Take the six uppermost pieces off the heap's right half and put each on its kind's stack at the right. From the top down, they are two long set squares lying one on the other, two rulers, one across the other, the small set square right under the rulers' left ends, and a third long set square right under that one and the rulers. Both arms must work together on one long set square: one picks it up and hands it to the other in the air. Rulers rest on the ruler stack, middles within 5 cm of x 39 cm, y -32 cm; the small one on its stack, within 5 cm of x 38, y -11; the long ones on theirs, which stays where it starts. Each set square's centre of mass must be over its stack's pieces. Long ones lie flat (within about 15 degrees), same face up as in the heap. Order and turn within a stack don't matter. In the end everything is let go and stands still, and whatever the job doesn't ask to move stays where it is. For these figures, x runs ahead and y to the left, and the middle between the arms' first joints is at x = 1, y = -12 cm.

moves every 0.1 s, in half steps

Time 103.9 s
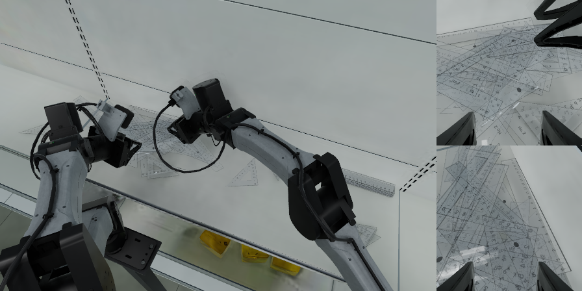C555 R469667385431559543559510580049 L444657363539565565586499449050

R503500503
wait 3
R501506502
R501512502
R500520500
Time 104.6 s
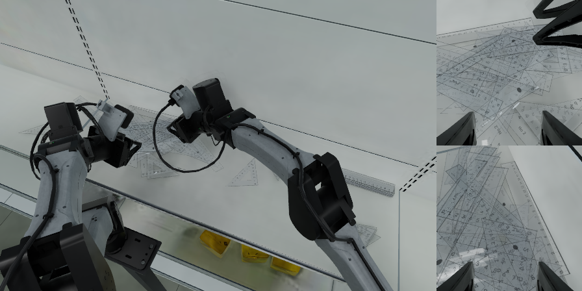C555 R469667386431558544559509580049 L444657363539565565586499449050

R502528499
R503534497
R503532497
R502534495495500498500
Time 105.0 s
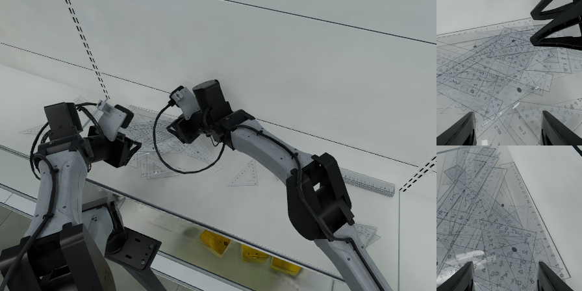C555 R468668386431557544559509580049 L444657363539565565586499449050

R505538496495500498500
R504534494495500498500
R505534491492500497500
R505538491492500497500
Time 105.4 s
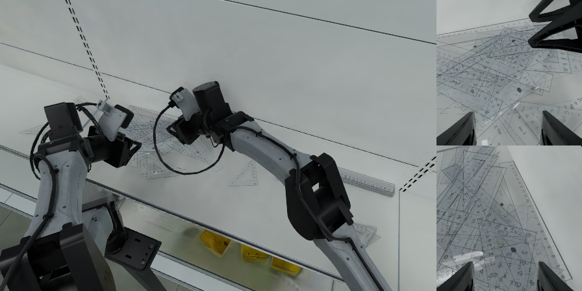C555 R468669387430557544559509580049 L444657363539565565586499449050

R505538491492500497500
R505538491494500496500
R505534491494500496500
R505536491494500496500
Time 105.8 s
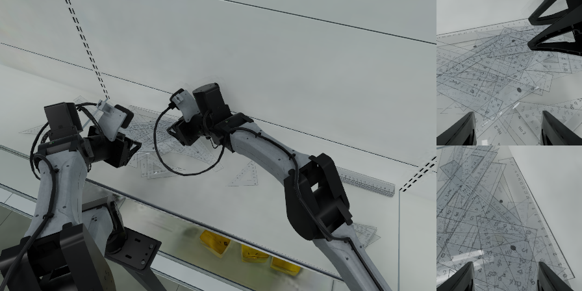C555 R468671387431557544559509580049 L444657363539565565586499449050

R506536493494500496500
R505540491494500496500
R505538491494500496500
R507536491494500496500
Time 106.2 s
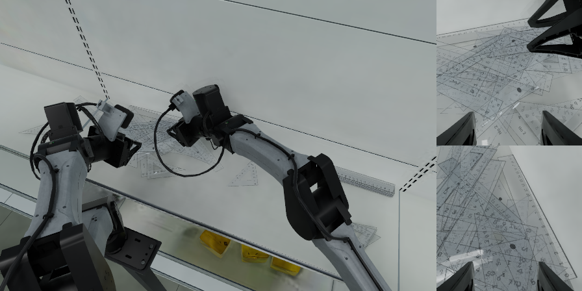C555 R468672387431557544559509580049 L444657363539565565586499449050

R508534493494500496500
R508532493494500496500
R505530491494500496500
R505528491494500496500
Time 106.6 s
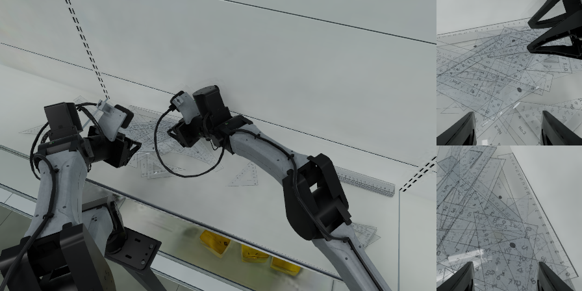C555 R468673387431557544559509580049 L444657363539565565586499449050

R505528491494500496500
R506526493
R504518494
R503508497
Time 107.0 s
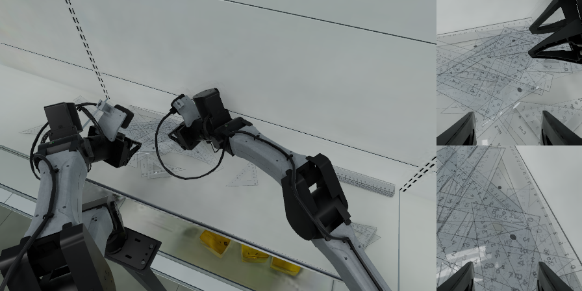C555 R469676386431559543559510580049 L444657363539565565586499449050

R501506497
R500500500500500500500
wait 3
R500500500500500500495
R500500500500500500495
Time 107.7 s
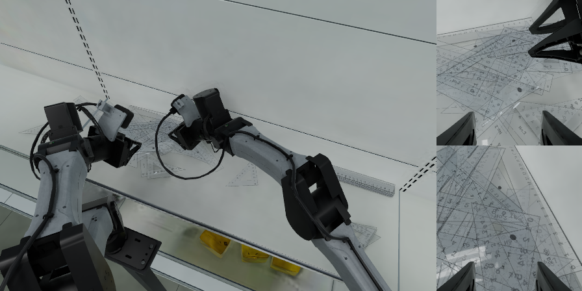C555 R469676386431558543559510580046 L444657363539565565586499449050

R500500500500500500494
R500500500500500500494
R500500500500500500494
R500500500500500500494
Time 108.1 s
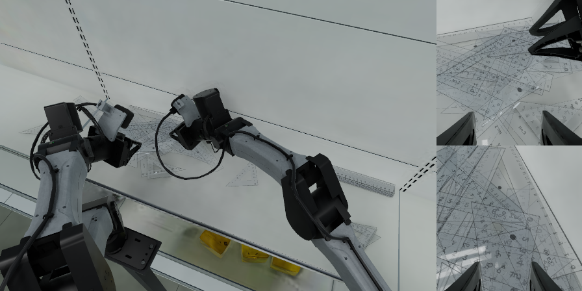C555 R469676386431558543559510580038 L444657363539565565586499449050

R500500500500500500494
R500500500500500500494
R500500500500500500495
R496452506507500506495
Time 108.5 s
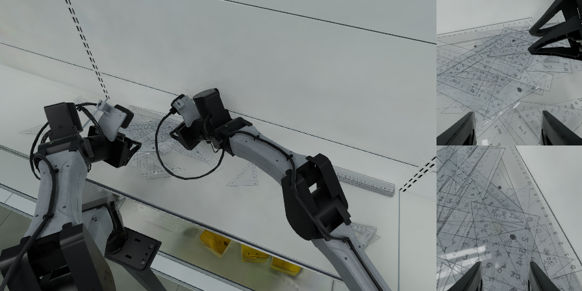C555 R469676386431558543559510580036 L444657363539565565586499449050

R492404512514500509507
R493392503512500508500
R492378497509500505500
R505374485507500506500
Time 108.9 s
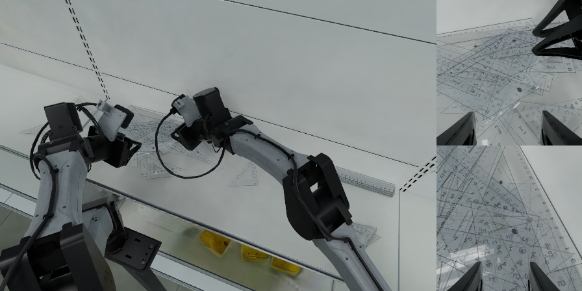C555 R470675384433562541559511580036 L444657363539565565586499449050

R512372480509500507500
R530380467511500506500
R544388459512500508500
R553400455511500506500
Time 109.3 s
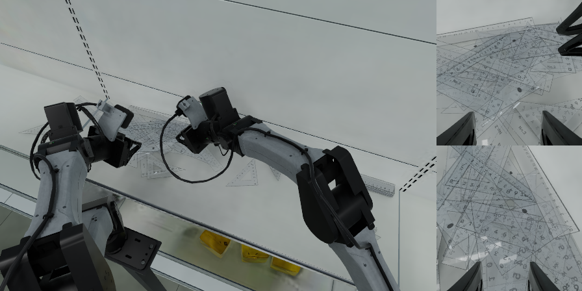C555 R475670376434563540560512579036 L444657363539565565586499449050

R556410456511498506500
R565418463514498507500
R574424469516498507500
R552426484516496507500
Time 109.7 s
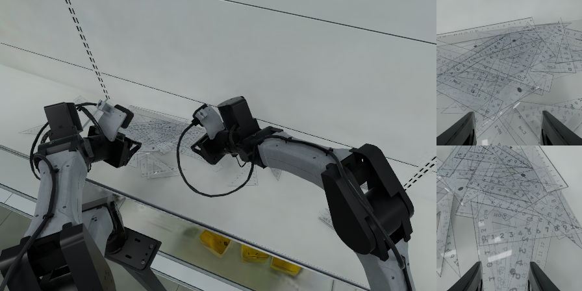C555 R487669368435565541561512578036 L444657363539565565586499449050

R548424481516496509500
R550426474517494510500
R564430462514494507500
R544426480516494509500
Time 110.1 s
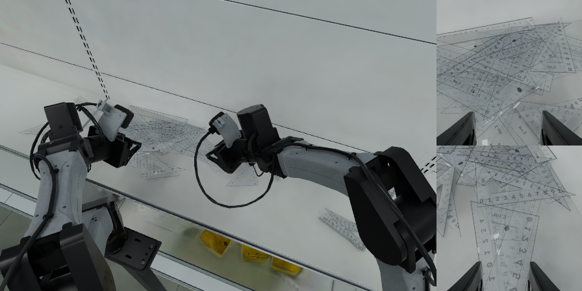C555 R497669362436565541562512578036 L444657363539565565586499449050

R544426480516494509500
R550432474516492509500
R563436464516492507500
R544434480518494508500
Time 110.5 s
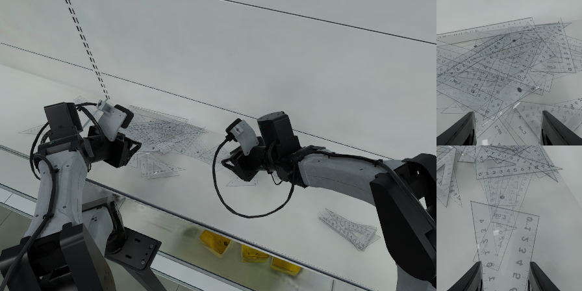C555 R507668356436565542562511578036 L444657363539565565586499449050

R541434479518492508500
R547440471516492509500
R563444464516492507500
R544442480516494507500
